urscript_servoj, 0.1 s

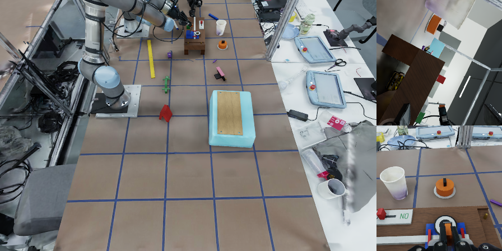R joints 143 -61 105 -174 -131 39, 452 152 176, 79 -2 -61, -2 -100 0, 9. L joints -43 -129 -100 -131 34 63, 511 406 114, 23 -97 0, 46 10 88, 87. Camera 434 -1117 997, 0 49 -87, 100 -1 -1
servoj([2.4906, -1.0576, 1.8371, -3.0298, -2.2847, 0.6777]) # right
rq_move(229) # right
servoj([-0.7467, -2.2476, -1.7441, -2.2882, 0.5968, 1.0949]) # left
rq_move(0) # left

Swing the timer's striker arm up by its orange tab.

servoj([2.4898, -1.0557, 1.8364, -3.0362, -2.2871, 0.6762]) # right
rq_move(254) # right
